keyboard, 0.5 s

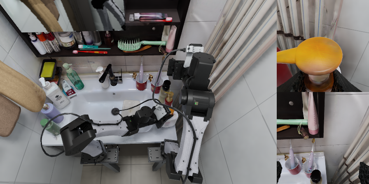R 180 463 429, 6 37 93, 100 0 -7, 94. L 161 763 336, 89 26 36, 38 -1 -93, 30. Camera 946, -1 85 53, 100 1 0

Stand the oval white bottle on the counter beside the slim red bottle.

L> f3 x10
